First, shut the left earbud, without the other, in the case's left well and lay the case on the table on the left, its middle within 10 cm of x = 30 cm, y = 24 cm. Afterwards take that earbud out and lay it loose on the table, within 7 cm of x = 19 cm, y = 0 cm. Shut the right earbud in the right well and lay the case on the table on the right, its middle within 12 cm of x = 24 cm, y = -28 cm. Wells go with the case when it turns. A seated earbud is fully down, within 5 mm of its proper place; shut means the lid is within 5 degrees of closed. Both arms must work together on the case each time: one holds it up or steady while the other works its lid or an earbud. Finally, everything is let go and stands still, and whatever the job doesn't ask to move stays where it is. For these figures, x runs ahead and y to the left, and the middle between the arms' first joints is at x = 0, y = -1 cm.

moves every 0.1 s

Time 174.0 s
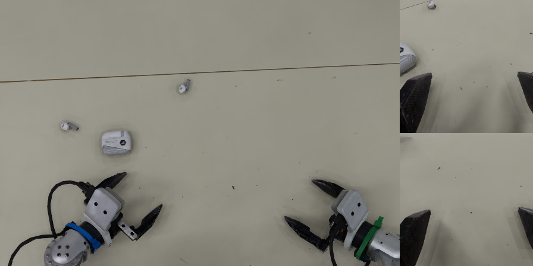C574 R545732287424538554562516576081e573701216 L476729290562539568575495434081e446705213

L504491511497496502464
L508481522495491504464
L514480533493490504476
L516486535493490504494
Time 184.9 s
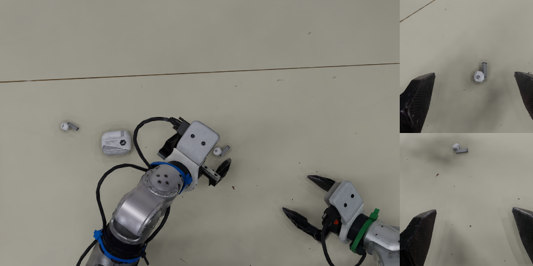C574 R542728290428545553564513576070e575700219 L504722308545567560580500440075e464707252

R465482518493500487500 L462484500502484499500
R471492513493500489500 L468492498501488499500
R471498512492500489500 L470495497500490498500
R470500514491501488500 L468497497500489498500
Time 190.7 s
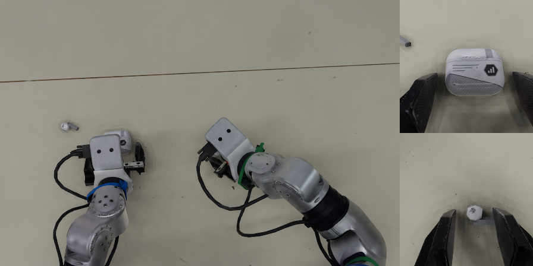C574 R509735309455580540567500574032e560697263 L463735312493561579600500508070e452710234

R500499500500500500477
R500499500500500500477
R500500500500499500487
hold
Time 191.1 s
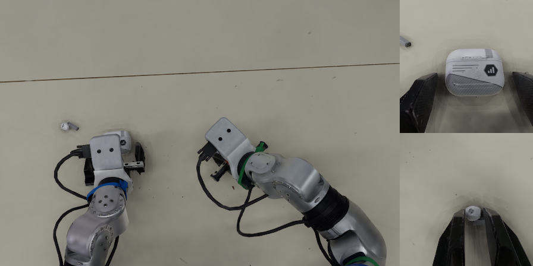C574 R508734309454580540566501575014e560697263 L463735312493561579600500508070e452710234

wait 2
R501500501501500499505
hold
R501493500500493500500
R501485499500485500500
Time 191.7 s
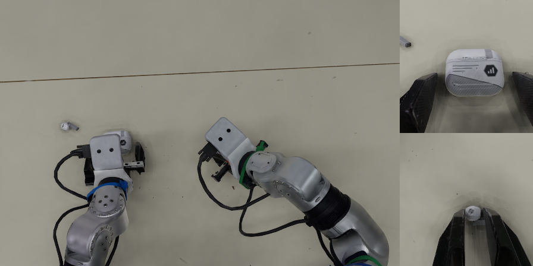C574 R509733309453580538563500578014e562695264 L463735312493561579600500508070e452710234

R503481497500480500500
R503483493499478501500
R506486490499478501500
R508486490500478501500
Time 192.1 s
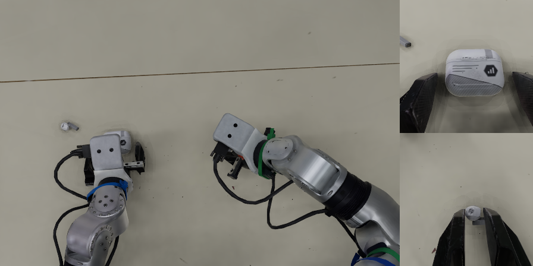C574 R512727308445580524542501591014e568686267 L463735312493561579600500508070e452710234

R510489490500478501500
R511490490500477501500
R513495490500477501500
R516497491501478500500
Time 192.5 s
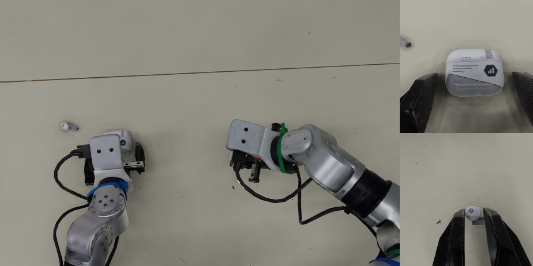C574 R516725304440580508516502599014e573680266 L463735312493561579600500508070e452710234

R516501491501478500500
R516502492501478501500
R515506493501478501500
R516509494501479501500
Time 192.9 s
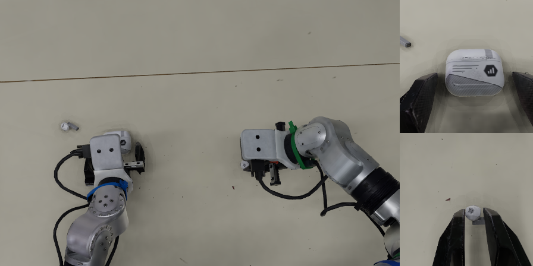C574 R521726300440579492489501599014e574679265 L463735312493561579600500508070e452710234

R513513495500481500500
R509513495500483500500
R507512497500486500500
R506506499501492500500
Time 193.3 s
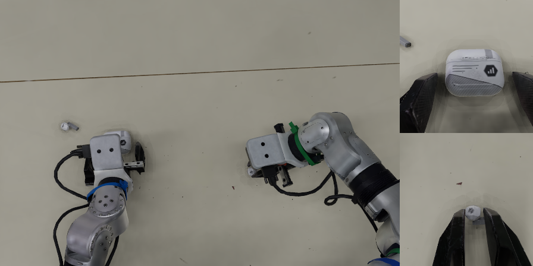C574 R524730298443579480469502595014e572681266 L463735312493561579600500508070e452710234

R503505501500493501500
R502505501500493501500
R502507502500492501500
R503507501501492500500
